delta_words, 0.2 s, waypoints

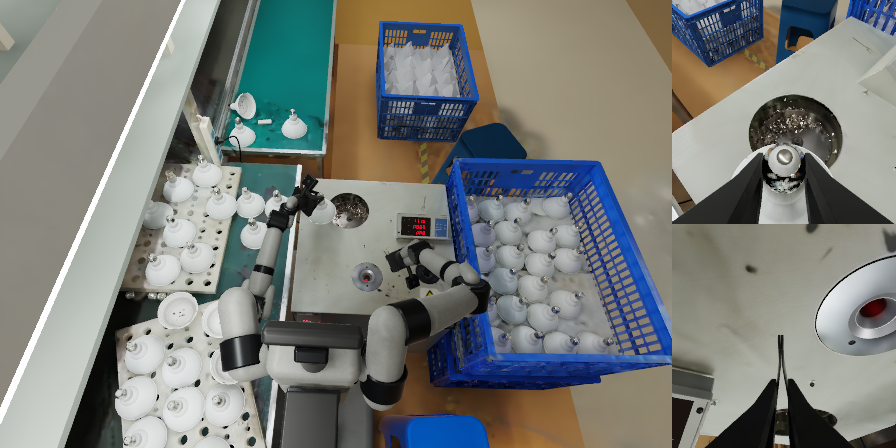R 246 1269 588, -16 94 31, -90 -2 -43, 7. L -34 1148 792, 65 49 58, 67 -2 -74, 25. Camera 1354, 2 86 51, 100 -2 0

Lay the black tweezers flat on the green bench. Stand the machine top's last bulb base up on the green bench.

R up 19 near 5 cw 1 close 7 L right 4 up 20 near 15 tipaway 1 cw 10 close 11
